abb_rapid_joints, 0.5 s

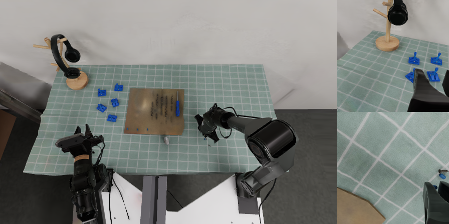R joints 36 100 -42 3 32 85, 217 -144 49, 2 2 -100, -79 -61 -3, 8. L joints 17 1 -1 1 21 0, 169 355 206, 90 31 -31, 32 -95 -2, 26. Camera -39 16 910, 38 1 -92, 3 -100 0
T_ROB_R: MoveAbsJ [35.7,100.4,-42.3,3.0,32.4,84.7], vmax, fine, tool0;
T_ROB_R: g_MoveTo 8.3;
T_ROB_L: MoveAbsJ [17.4,0.9,-0.8,0.6,20.6,-0.4], vmax, fine, tool0;
T_ROB_L: g_MoveTo 26.3;

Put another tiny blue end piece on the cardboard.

T_ROB_R: MoveAbsJ [45.6,109.9,-59.2,1.1,40.4,77.3], vmax, fine, tool0;
T_ROB_R: g_MoveTo 3.1;
T_ROB_L: g_MoveTo 26.2;
